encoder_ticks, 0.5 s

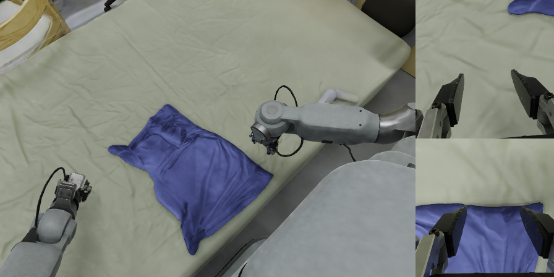R joints -66 28 5 115 138 31 79, 294 -363 110, 3 -12 -99, -100 -8 -2, 59. L joints -9 -44 80 -81 -57 15 -5, 630 189 129, 61 -26 -75, -72 -59 -38, 50. Camera 118 65 1093, 31 -29 -91, -68 -73 0
1298,2365,2110,3351,3623,2398,2949,59,1947,1543,2959,1131,1399,2222,1993,50

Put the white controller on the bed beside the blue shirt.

1292,2280,2107,3296,3664,2363,2886,66,1971,1639,2928,1086,1323,2171,2000,51
